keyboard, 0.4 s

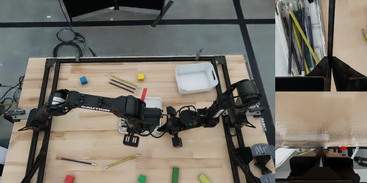R 100 1013 268, -87 49 -10, 11 0 -99, 0. L -10 921 254, 10 100 -1, -19 1 -98, 5. Camera 1035, 0 91 42, 100 1 0

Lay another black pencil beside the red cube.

R> d1 r1 L> r2 s1 x5
